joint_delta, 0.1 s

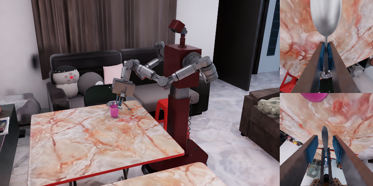R joints 160 -107 37 56 46 -73 -21, 514 33 151, 33 51 -79, -94 25 -23, 32. L joints -148 -108 139 -59 -26 97 -128, 529 95 156, 23 -9 -97, 94 -25 25, 6. Camera 958 1674 834, -32 -88 -34, -94 35 0

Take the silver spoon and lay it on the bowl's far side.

R500500500500500500499468 L500500500500500500500494
